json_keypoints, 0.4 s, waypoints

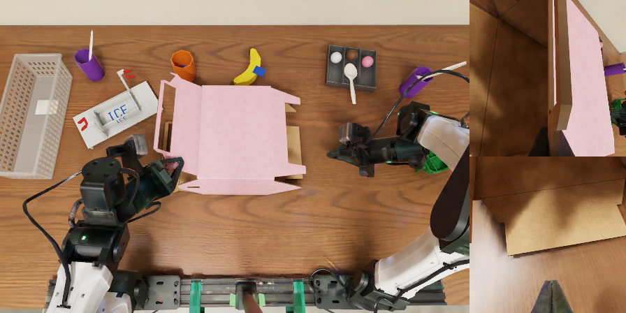R 312 -211 74, 12 79 -61, 98 -18 -4, 0. L 263 147 164, 69 -54 -48, 2 -64 76, 3. Camera 61 33 788, 33 -1 -94, 0 -100 1
{"right": {"points": [297.6, -305.6, 146.4, 302.1, -209.3, 74.1, 321.7, -212.9, 73.3]}, "left": {"points": [180.0, 212.4, 221.5, 262.9, 139.8, 172.7, 262.4, 154.3, 155.4]}}

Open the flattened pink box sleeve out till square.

{"right": {"points": [292.4, -301.7, 166.0, 302.2, -201.6, 99.9, 321.8, -205.7, 99.6]}, "left": {"points": [175.9, 211.0, 213.0, 256.1, 136.5, 162.8, 256.7, 149.9, 148.0]}}
